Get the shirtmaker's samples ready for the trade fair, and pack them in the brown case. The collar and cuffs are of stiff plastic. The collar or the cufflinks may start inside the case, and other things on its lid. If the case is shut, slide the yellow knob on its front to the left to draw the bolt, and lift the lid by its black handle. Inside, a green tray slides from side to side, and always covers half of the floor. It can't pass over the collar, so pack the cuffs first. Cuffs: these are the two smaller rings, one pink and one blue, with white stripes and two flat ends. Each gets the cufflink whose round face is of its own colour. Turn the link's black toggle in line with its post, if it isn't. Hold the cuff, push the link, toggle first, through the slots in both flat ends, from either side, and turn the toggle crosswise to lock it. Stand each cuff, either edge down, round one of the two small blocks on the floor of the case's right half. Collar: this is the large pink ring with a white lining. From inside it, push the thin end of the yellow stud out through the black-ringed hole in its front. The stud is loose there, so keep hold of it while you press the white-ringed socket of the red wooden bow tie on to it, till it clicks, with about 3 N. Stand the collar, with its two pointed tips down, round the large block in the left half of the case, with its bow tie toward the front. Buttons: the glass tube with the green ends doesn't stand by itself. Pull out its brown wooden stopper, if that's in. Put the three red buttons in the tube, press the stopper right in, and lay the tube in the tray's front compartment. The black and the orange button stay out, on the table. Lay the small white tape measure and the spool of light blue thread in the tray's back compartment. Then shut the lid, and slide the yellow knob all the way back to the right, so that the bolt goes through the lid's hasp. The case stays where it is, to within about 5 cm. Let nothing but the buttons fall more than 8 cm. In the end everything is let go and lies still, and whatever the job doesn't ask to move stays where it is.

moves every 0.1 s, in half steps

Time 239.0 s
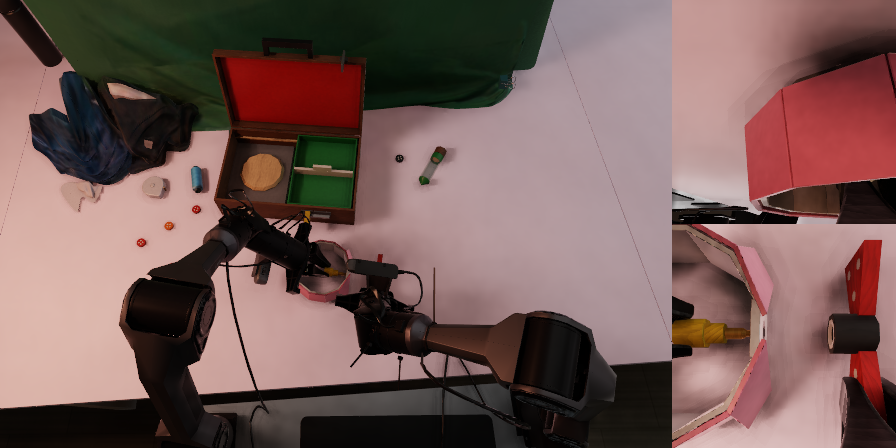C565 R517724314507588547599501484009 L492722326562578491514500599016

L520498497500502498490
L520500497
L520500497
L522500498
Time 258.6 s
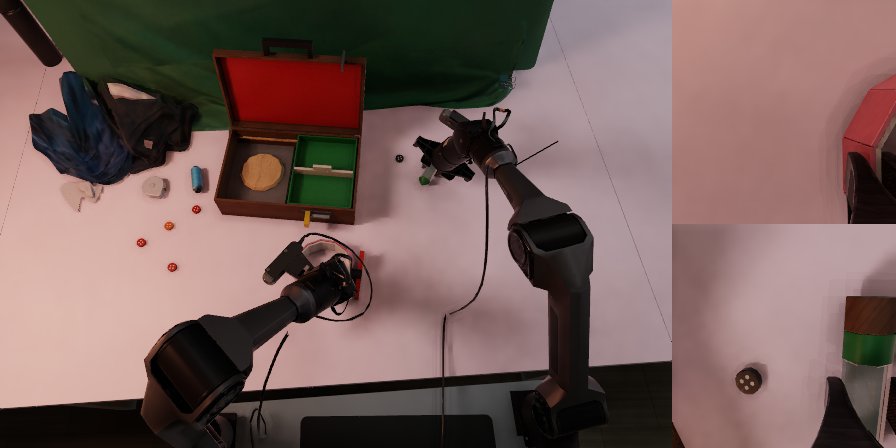C565 R552726390485595529583528452028 L481720316472593524564500577008

R500500500500500500492 L500500500500502500495
R500500500500500500492
hold
R500488500 L500486500
R500474500 L500470500
R500466498 L485446507502508500493
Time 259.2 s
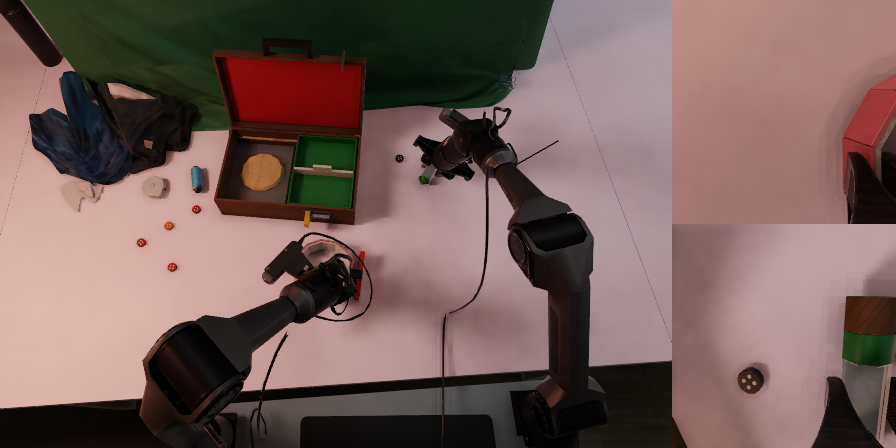C565 R552725390484595529583528452028 L481719316472593524566500575008

R500460498 L473426514502512500493
R502462498 L473428516502512500493
R502468498 L468430524504518500493
R502476498 L462432531504524500493
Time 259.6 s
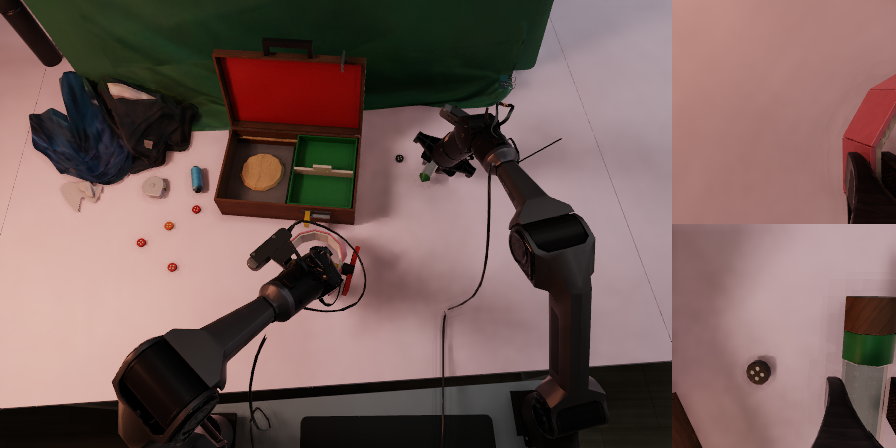C565 R552722390484595528583528452028 L475709319473593527572501569008

R502482498 L459432537504528500493
R502484498 L457430543506532502493
R502484500 L456430547506534502493
R502484500 L461438545506530500493
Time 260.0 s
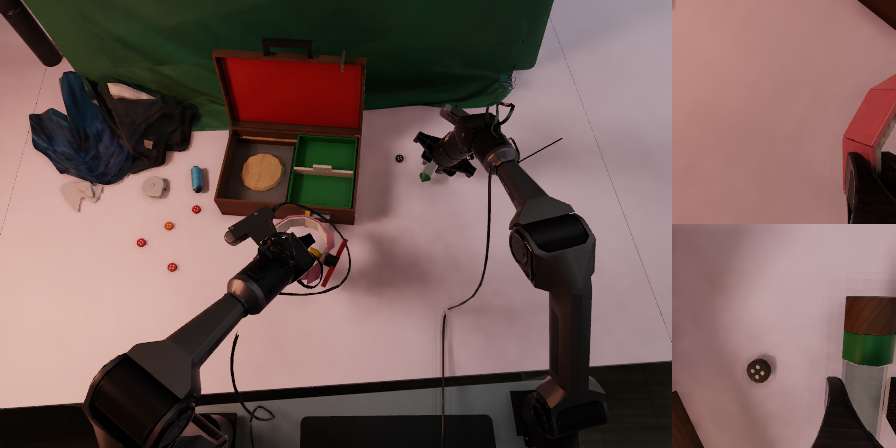C565 R552721390484595528583528452028 L467700325476592532583502555008

R502486500 L464440552506532498493
R504488500 L464442556508534499493
R504488500 L474446552508532497493
R504490500 L476448558510534499493
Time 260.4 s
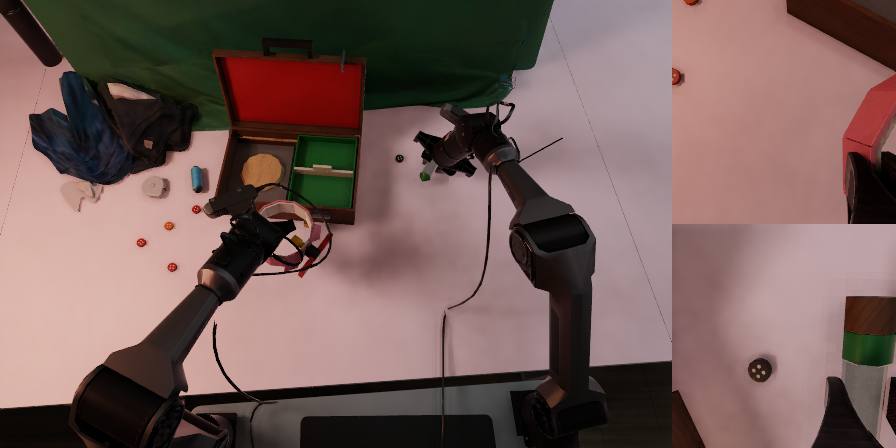C565 R552721390484595528583528452028 L459694333481592535591504540008

R502488500 L473448566510536499493
R502488500 L480454561510532497493
R502488500 L479458567510534497493
R502490500 L478464575510536499493
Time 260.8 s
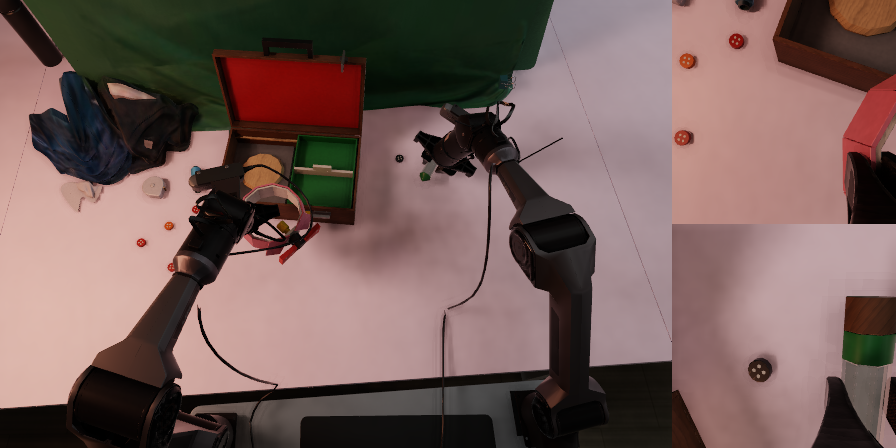C565 R552721390484595528583528452028 L453689342487591540597503523008

R502490500 L487470565510532499493
R502492500 L485472571510534499493
R502492500 L482474579510534499493
R502492500 L489476571510530497493
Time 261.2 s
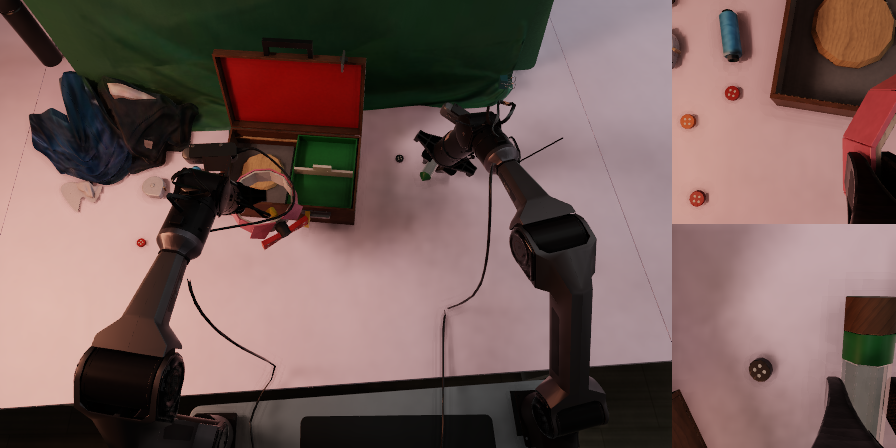C565 R552720390484595528583528452028 L449687352494590543600504504008

R502494500 L488480575510532499493
R502494500 L488482583510534499493
R502494500 L492482576510530499493
R502494500 L492488578510532499493
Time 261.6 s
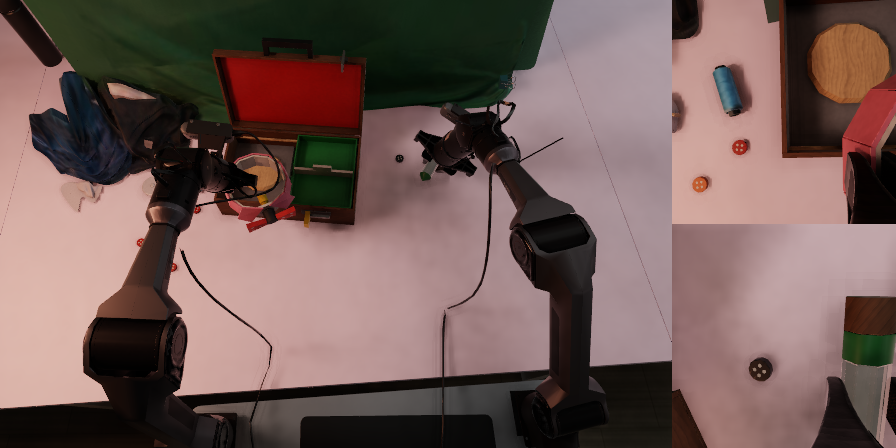C565 R552720390484595528583528452028 L445688363501589545599505487008

R502494500 L492492582510532499493
R502494500 L496492576510530499493
L496496576508530499493
L498500580508532499493
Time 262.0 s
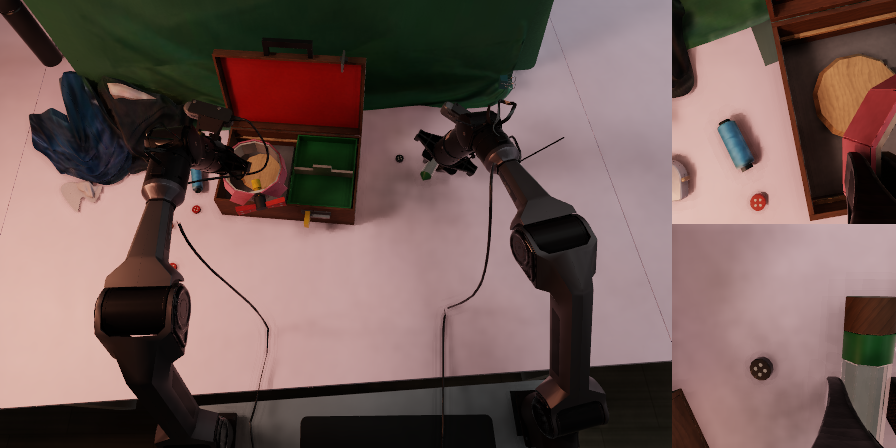C565 R552720390484595529583528452028 L443690375509588546595506470008

L498500580508530497493
L502510576508530499493
L505516573506528498493
L507516567506524496493
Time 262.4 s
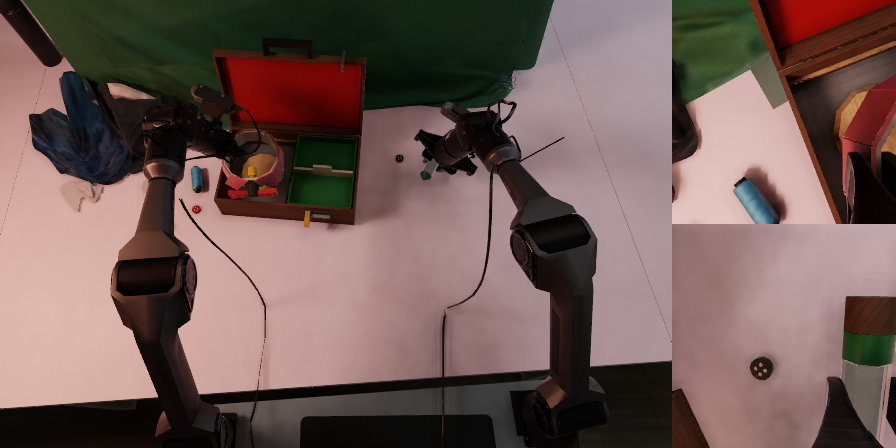C565 R552720390484595529583528452028 L441696388515588545589508455008

L509522545502516496493
L510520525502510496493
L511516515502506496493
L511510513502504496493
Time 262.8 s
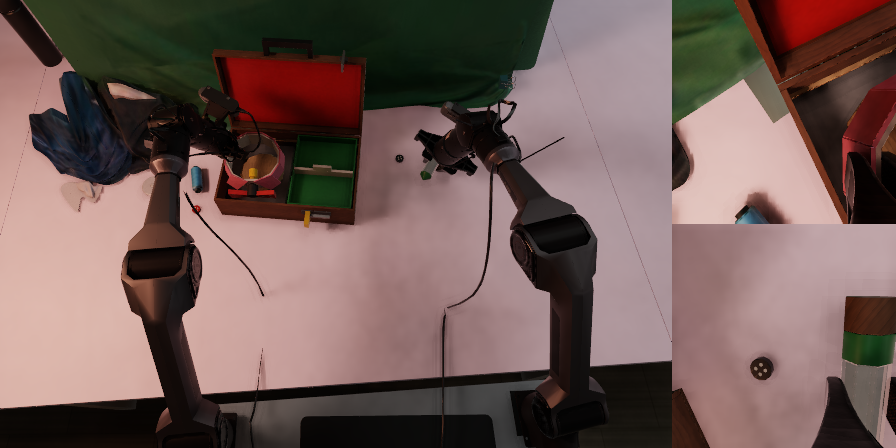C565 R552720390484595529583528452028 L441703391518589542586507449008

L511504515504502494493
L509492515506500494493
L509488515506500494493
L509488515506498496493
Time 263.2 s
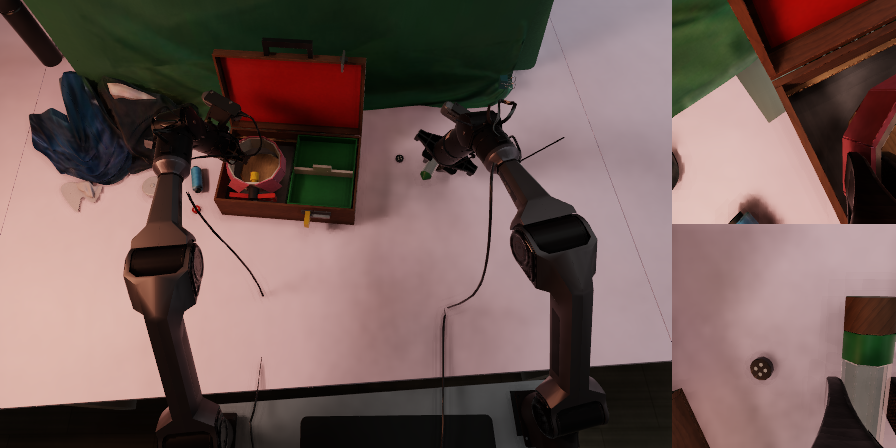C565 R552720390484595529583528452028 L442706391519590540585506448008

L507492513506498496493
L507494513506498496493
L507494513506498496493
L507494511504498496493
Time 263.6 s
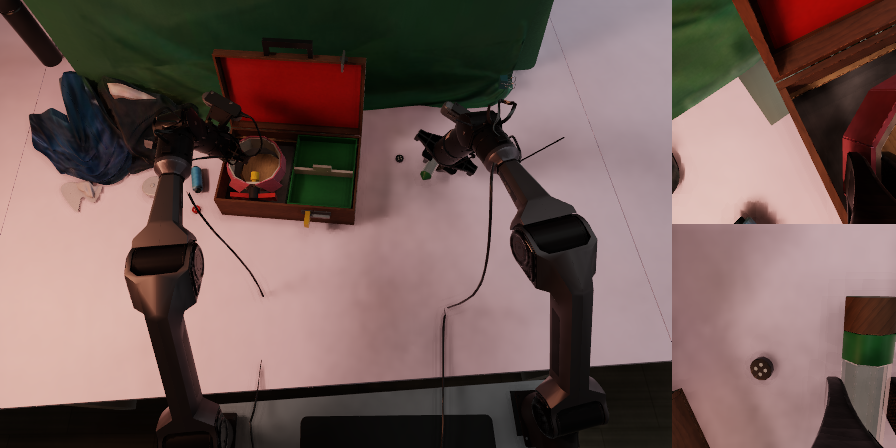C565 R552720390484595529583528452028 L442708392518589541586506449008

L507492509504500496493
L508488507504500496493
L508484507504500496493
L510484507506500496493
L510484507506500496493
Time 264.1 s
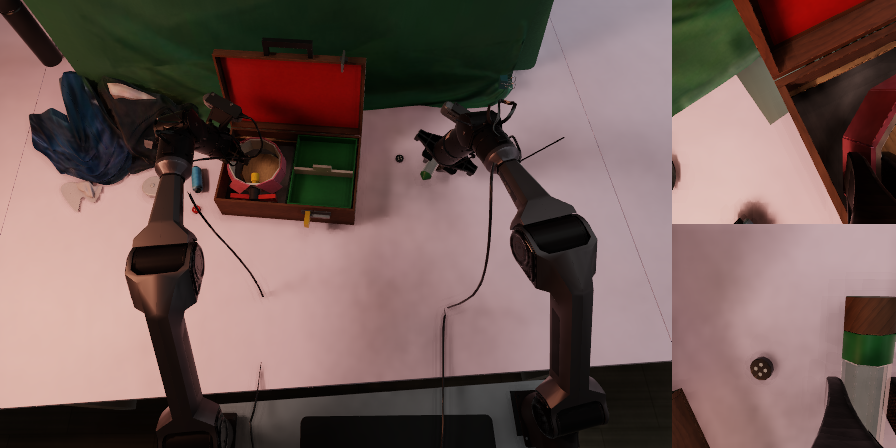C565 R552720390484595529583528452028 L442709392518590541586506449008

L510484507506500496493
L509478509506498496493
L509476509506498494493
L507476509506500494493
L507476509506500496493
L509476509506500496493
L509476509506500496493
L509476509506500496493
L509476509506500496493
L509476509506500496493
L507476509506500496493
L507476509506500496493
L507478509506500496493
L508478507506500496493
L508478507504500496493
L508478507506500496493
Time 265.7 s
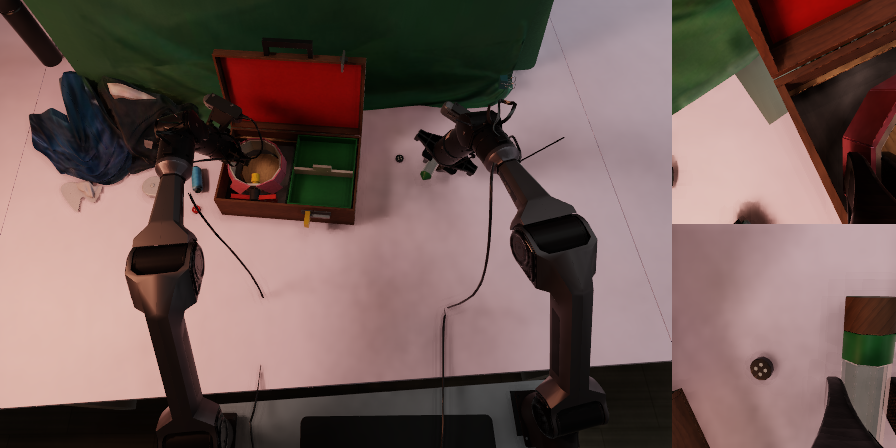C565 R552720390484595529583528452028 L442709392518589541586506449008

L508480507504500496493
L508482507
L508482507
L508484505
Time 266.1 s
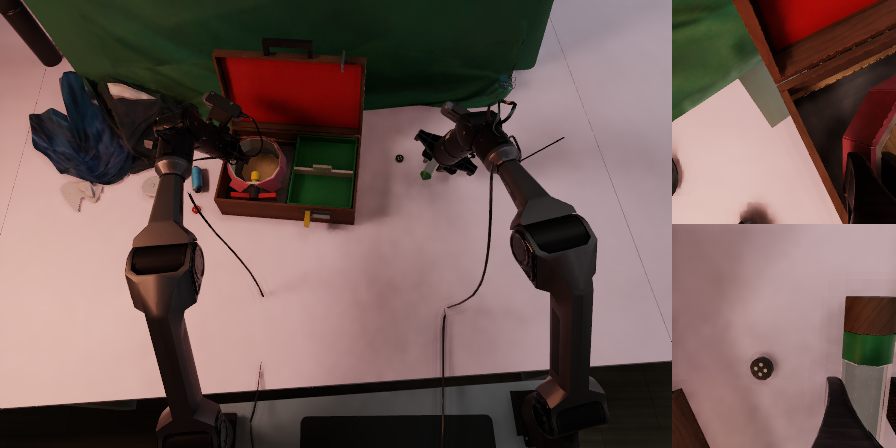C565 R552720390484595529583528452028 L442708393518589542586506449008

L508488503
L508488503
L510496505500498496493
L511502509496498498493
L509500509
L510502505
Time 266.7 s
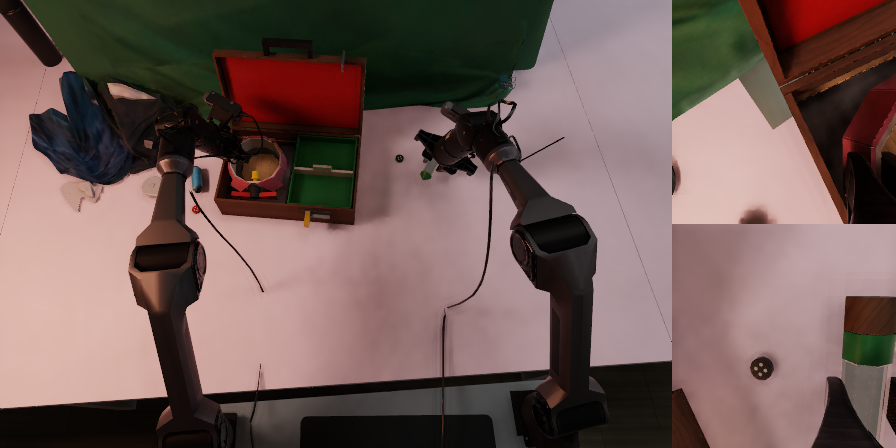C565 R552720390484595529583528452028 L441710394518590540586505449008

L510504503496500500493
L512506505494500500493
L512504505
L510504501494498498493
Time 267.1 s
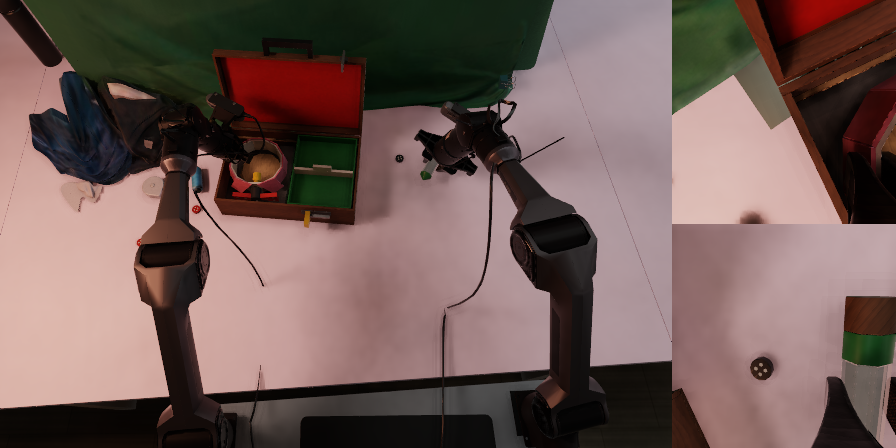C565 R552720390484595529583528452028 L442712394518591537586504449008

L510504501494498500493
L510500501
L508496501
L508494501
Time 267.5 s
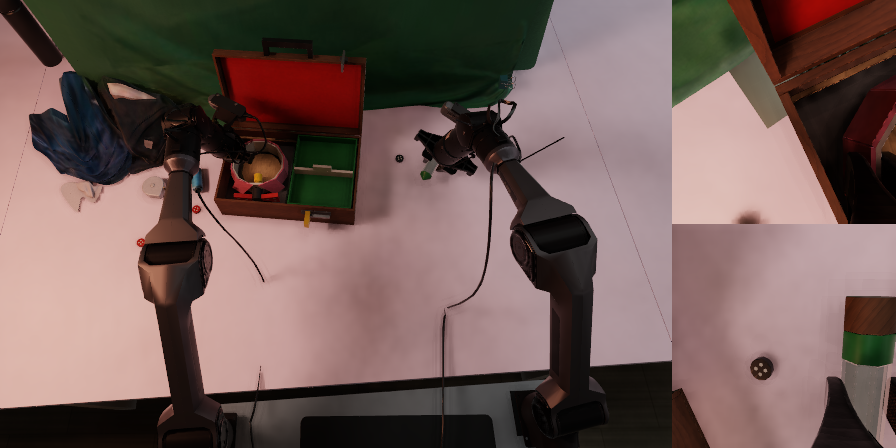C565 R552720390484595529583528452028 L442713394517592535586503450008

L506492500
L506492500
L506492500
L506492500
L508492501
L508492501
L506492500
L506492500
L508492501
L506492500
L508492501
L506492500
L506492500
L506492500
L506492500
L506492500
L506492500
L506492500
L506492500
L506492500
L506492500
L506492500
L506492502
R493488481504496502490 L506492502502500498515
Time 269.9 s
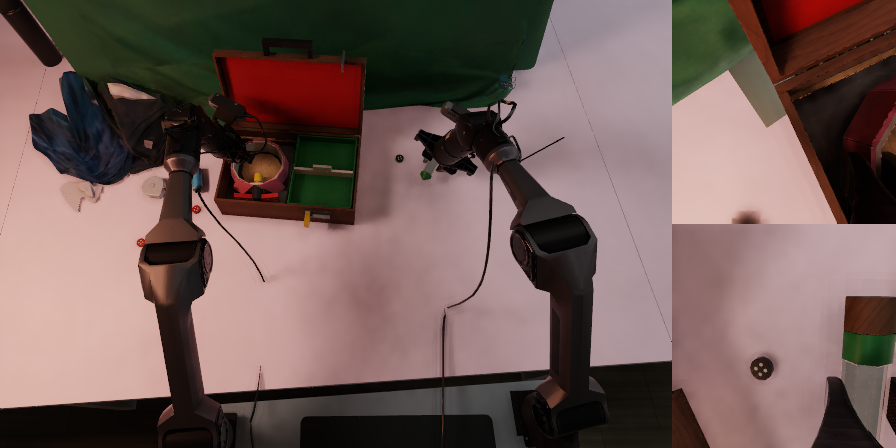C565 R552719390484595529583528452028 L442713394517592535587503450009

R485474465508490503490 L506494502502500498515
R467464451514484505490 L506496500502500498511
R452460448520478505490
R448462450522476508490
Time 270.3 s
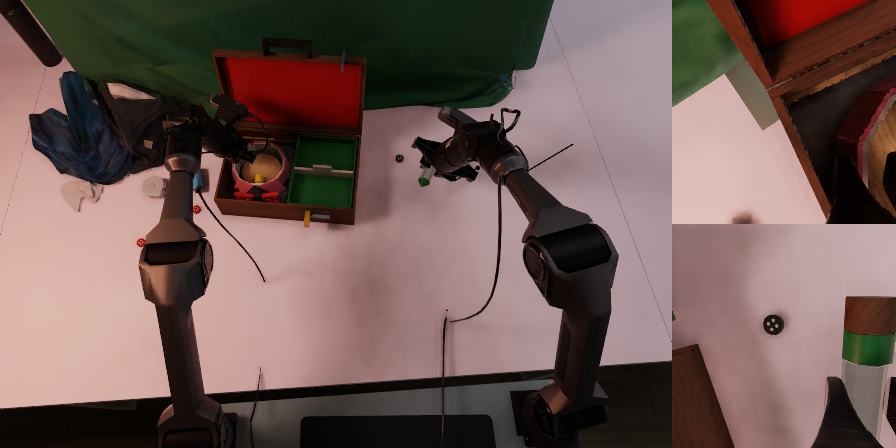C565 R548712382480592534586533461028 L443713394518592535586503450022

R441466454523474508490
R435468457525474508490
R441472464524476506490
R434474465526476506490
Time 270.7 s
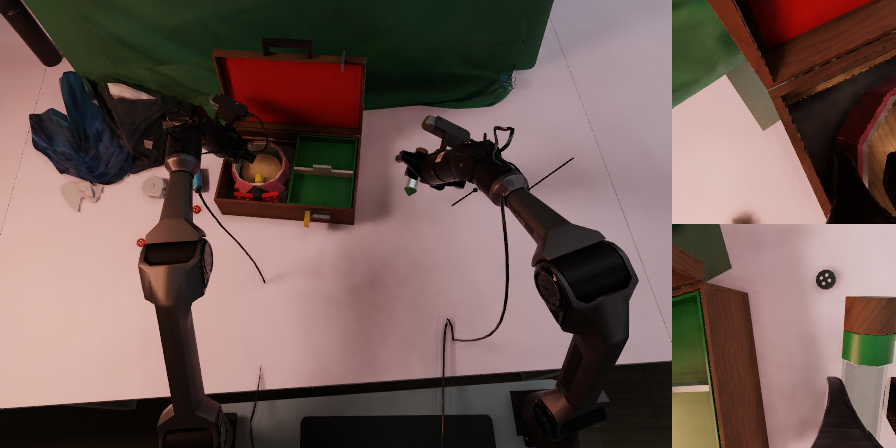C565 R538706375472586542589540479028 L443713394518592536586503450022

R433476463526476506490
R436478465526478506490
R432480465526478504490
R431482463526478504490
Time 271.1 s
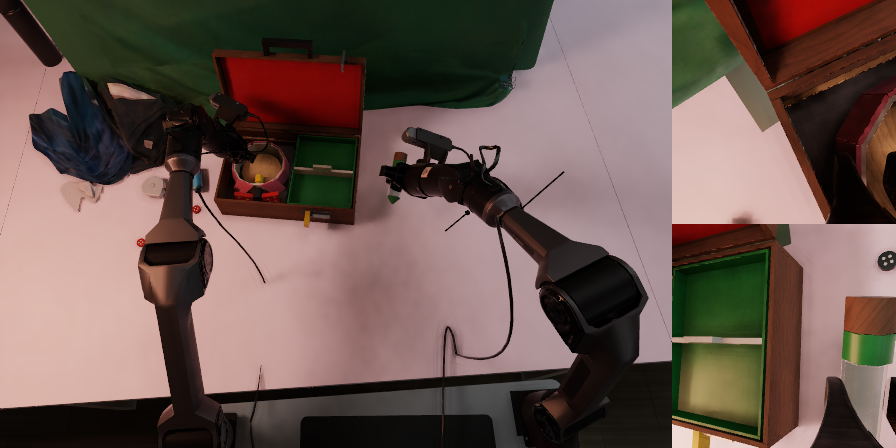C565 R527702368464579549590543496028 L443713394518592536587503450022

R431484463526478504490
R429488463526478504490
R429490463526478504490
R427490463526478504490
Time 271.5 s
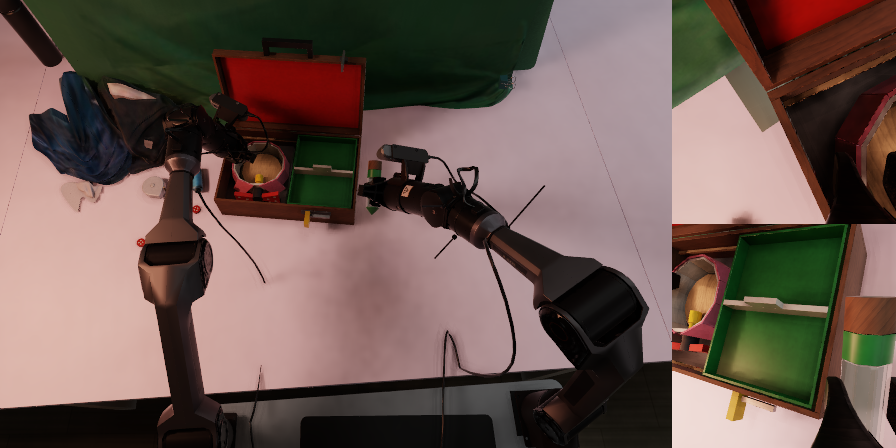C565 R514699361455572553588544515028 L443713394518592536587503450022

R425494460526478504490 L502492502
R425498460526478502490 L502484504504500500500
R425500460526480502490 L502478504506500500500
R448502474518486501490 L502484502
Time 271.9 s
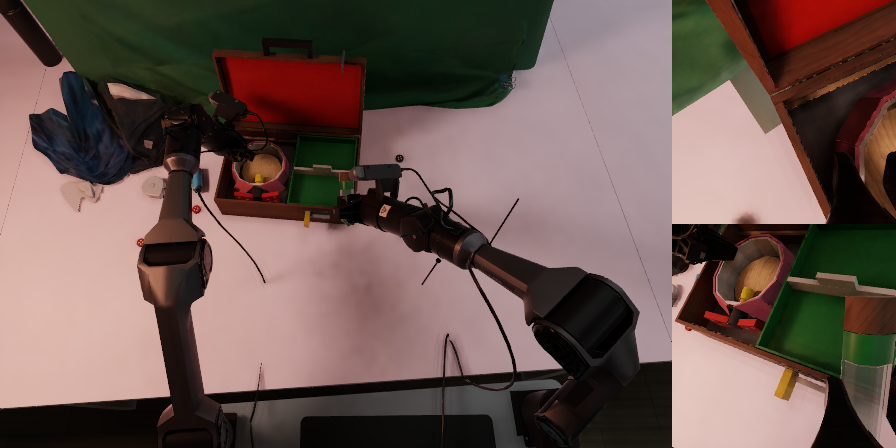C565 R501697354446563556584543532028 L443710395518591538587504450022

R448510476518488499490 L502474502508500501500
R440520474520486497490 L504466500510500499500
R432526471522484498490 L506456500512500499500
R446526474516488497490 L506464502510500499500
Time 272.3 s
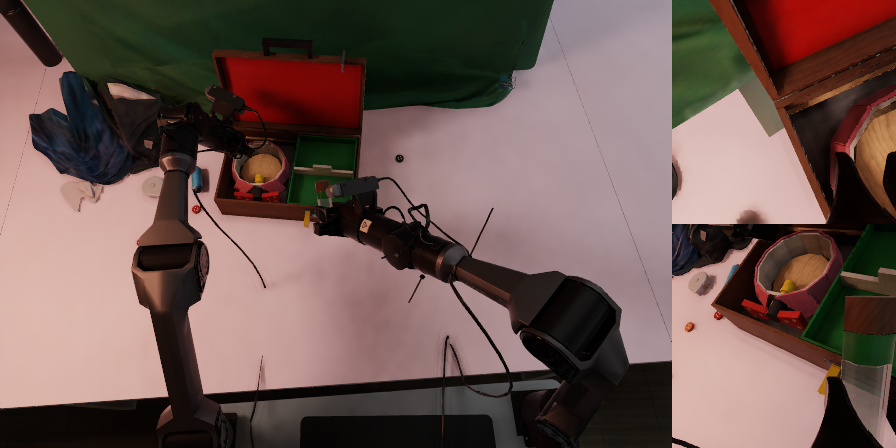C565 R491698349441557557580540544028 L444705395518589542587506451022

R446526476518490497490 L501466484504498498500
R439528478522490498490 L499468464500496496500
R429528479526490500490 L498464450498494496500
R443522486520492499490 L497470464498494496500
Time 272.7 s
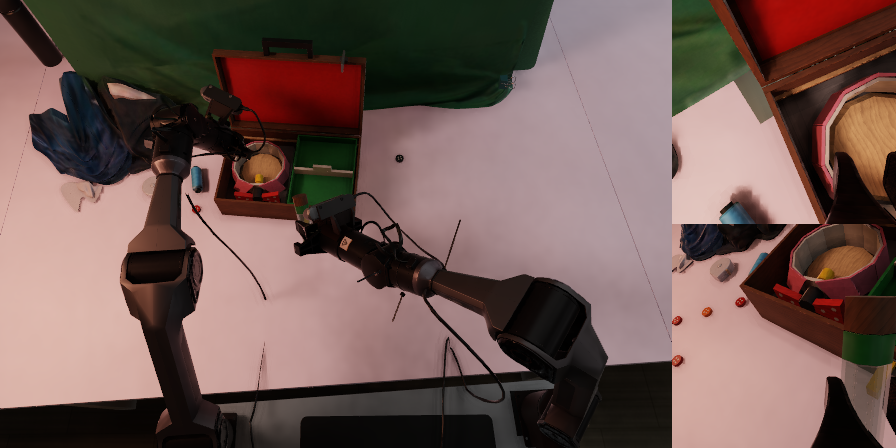C565 R480702344437552558577534554028 L445699389519588543588505452022

R441520490522494500490 L493472457498492496500
R434520491526494502490 L490476445494490494500
R426526493530494502490 L489476433493488491500
R442522492524496502490 L492480451494492494500
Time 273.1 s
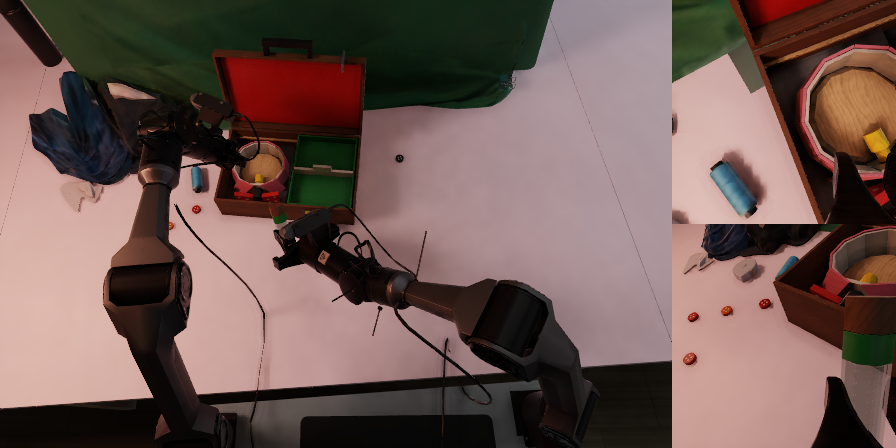C565 R469705341434544560574528561028 L443694380520589542590501456022

R440522496526498502490 L492482449496490494500
R434522501530500504490 L493486437495490492500
R426526503534500504490 L491486425493488491500
R450522502524502502490 L492490449494490494500
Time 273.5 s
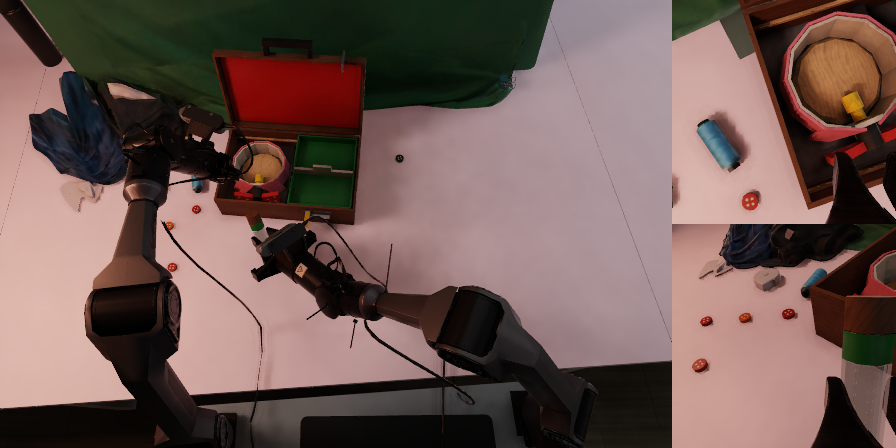C565 R458709340431534564572520566028 L442691369521589540592496460022

R454520505524504504490 L492494447494490494500
R449518510527506508490 L491500435493488491500
R445518514531508510490 L489504425493488491500
R457518515527508508490 L489506427493488491500
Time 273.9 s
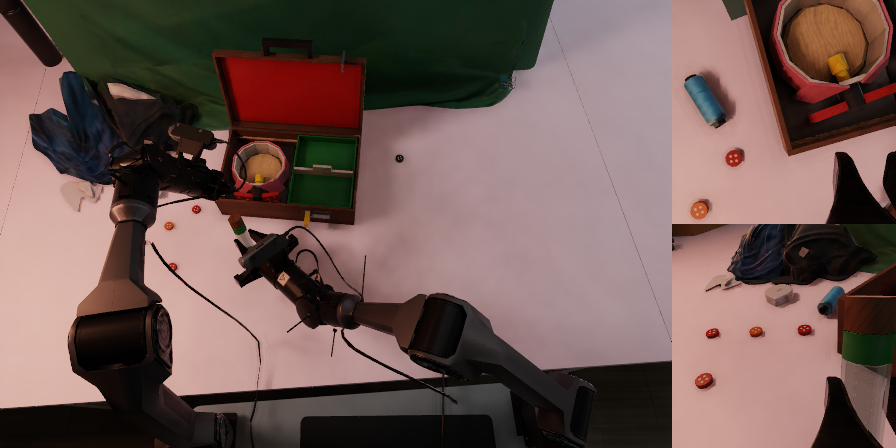C565 R448711341431523569572514568028 L441690358522590538593492465022

R469514514522508508490 L491510437495490492500
R479508516518508507490 L492512445494490494500
R485506515514508507490 L493512455496492496500
R489508513512506505490 L495510466496494496500
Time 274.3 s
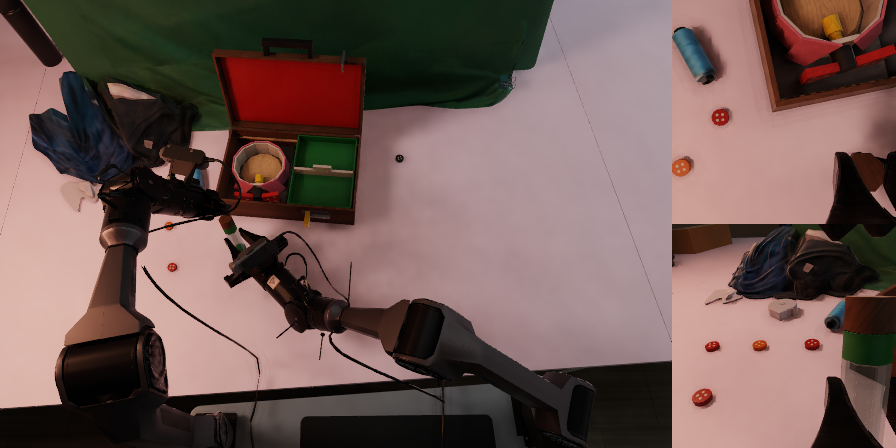C565 R443713342432514572573512567028 L440691349523590537595487471022

R495508510510504503490 L495506480
R497508508508504501490 L497506484
R497506508508504501490 L497508484498498498500
R495504508508504503490 L497510482
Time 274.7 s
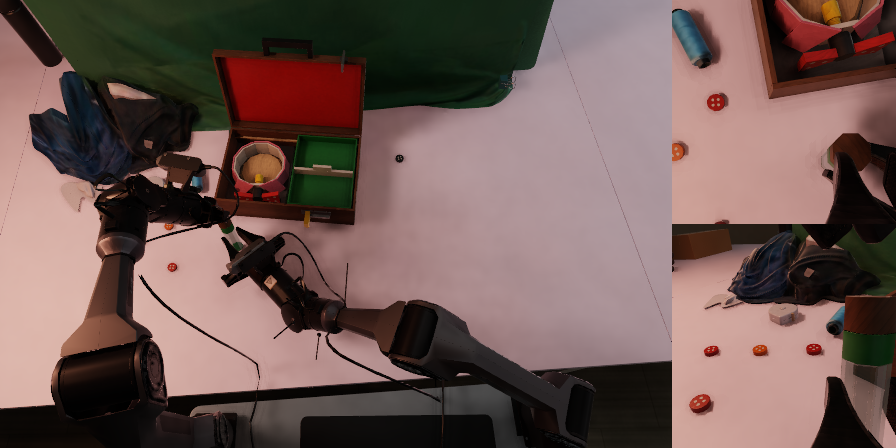C565 R442713343432512572573511567028 L439692345524590537595486473022

R498506506508506503490 L497510484
R498508506508506503490 L497508484498498498500
R497508508508506503490 L497508484
R502508506506504500490 L497506490
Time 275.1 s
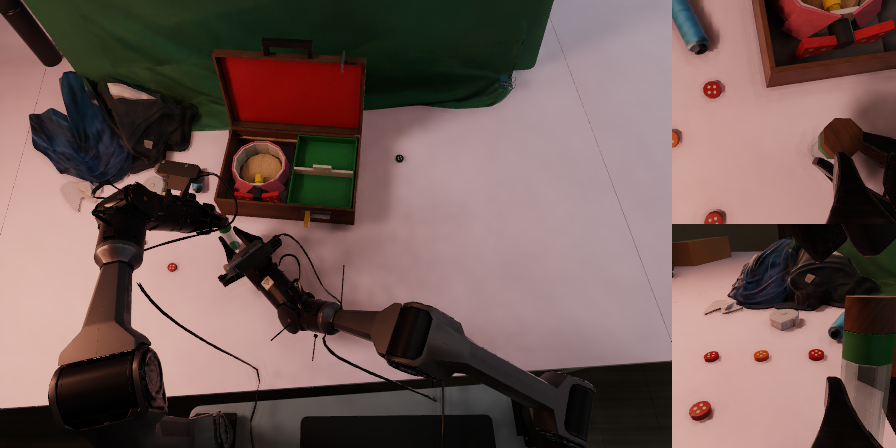C565 R440713344433509573574510567028 L439693343525590536595484474022

R504506506 L498504496
R506506504
R506506504
R506506504
R506506504
R506506504
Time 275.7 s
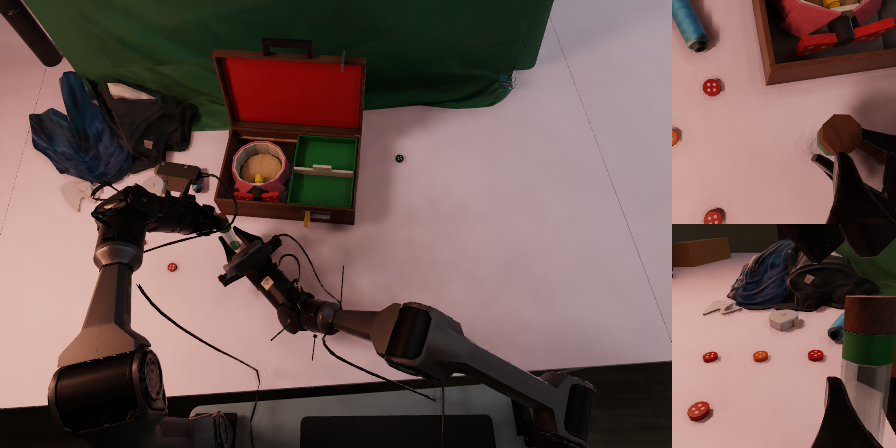C565 R441713344433508574574510566028 L439693342525590536595484474022

R506506504
R504504502
hold
hold
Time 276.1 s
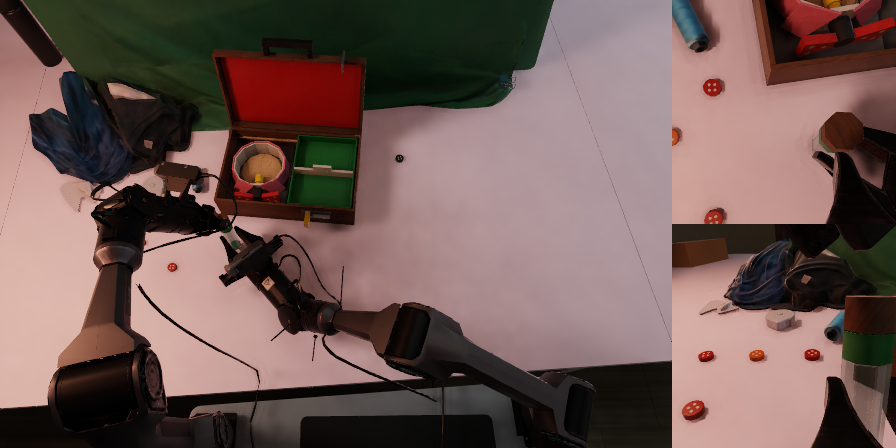C565 R441714344433508574575509566028 L439693342525590536595485474022

hold
L500502500498500500522
L500502500498500500522
L500502500498500500511
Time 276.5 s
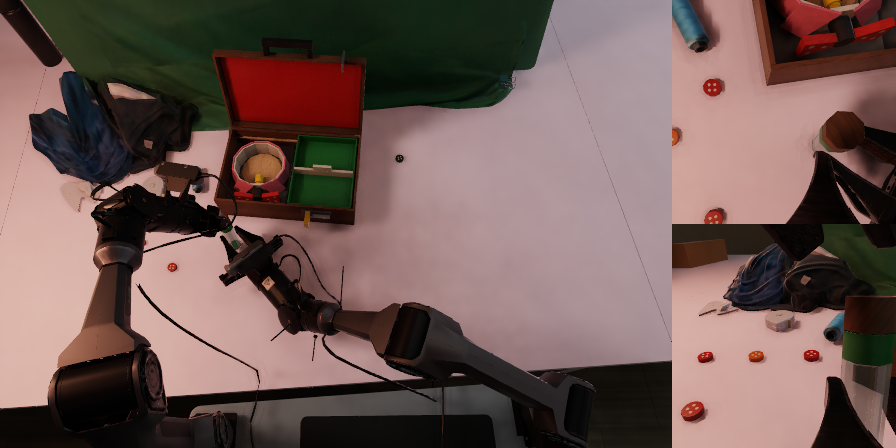C565 R441714344434507574575509566028 L439693342525590536595485474043

hold
hold
hold
L502510506
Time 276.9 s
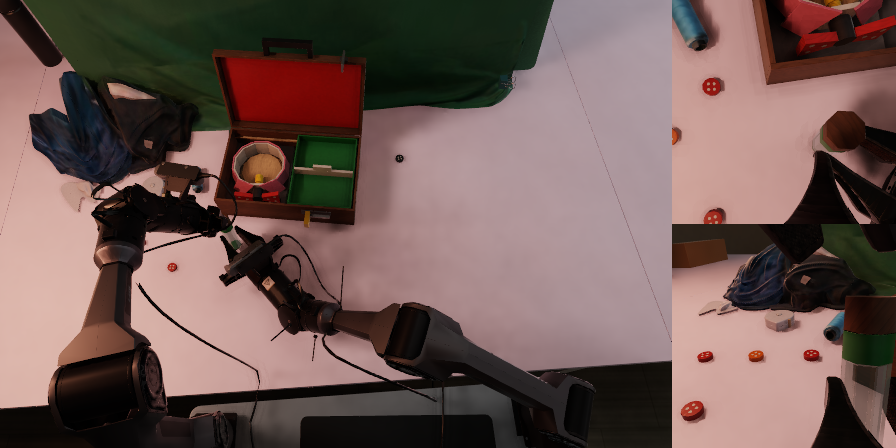C565 R441714344434507574575509566028 L439693342525590536595484474043

L503520512
L505528516500502498500
L505526518
L507524517
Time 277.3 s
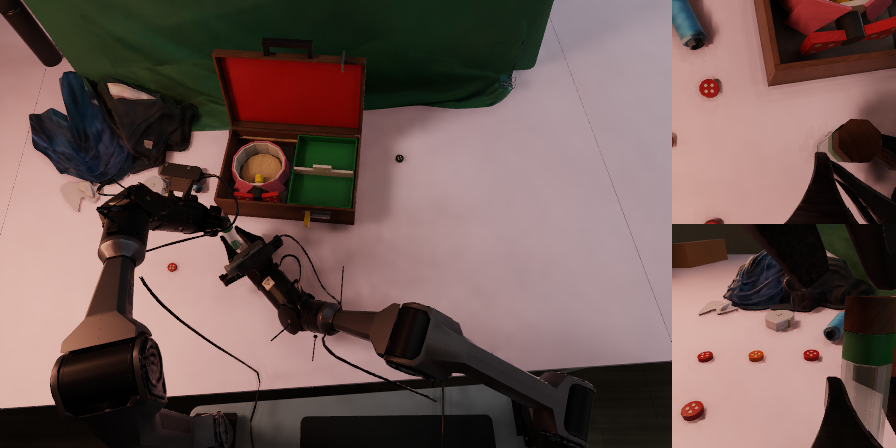C565 R441714344434507574575509566028 L439697344525590535595483474043

L507520513
L507518509
L510518507
L510520507
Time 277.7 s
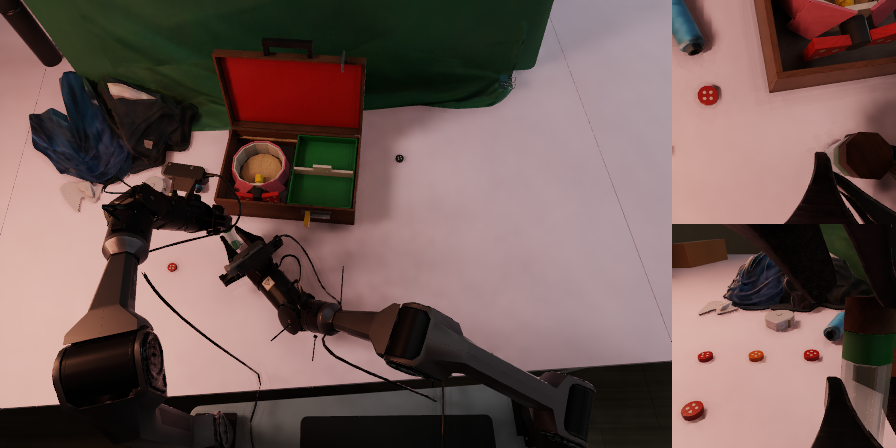C565 R441714344434507574575509566028 L439700346526590535595483474043

L510522507
L508516505
L508510503
L506506500
